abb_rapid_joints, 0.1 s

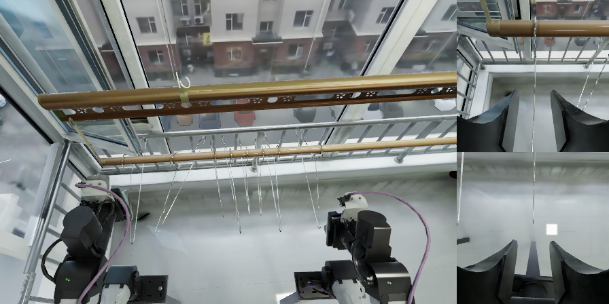R joints 1 18 40 -63 -1 -1, 135 -303 176, 76 4 -65, 5 -100 0, 39. L joints -2 22 40 -33 -4 -1, 216 316 269, 97 5 -25, 5 -100 0, 38. Camera -105 12 961, 55 -1 -84, -2 -100 0
T_ROB_R: MoveAbsJ [1.3,17.7,40.3,-62.8,-1.3,-0.9], vmax, fine, tool0;
T_ROB_R: g_MoveTo 38.9;
T_ROB_L: MoveAbsJ [-1.6,22.2,40.3,-32.9,-4.2,-1.1], vmax, fine, tool0;
T_ROB_L: g_MoveTo 38.4;

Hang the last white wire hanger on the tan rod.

Stop;
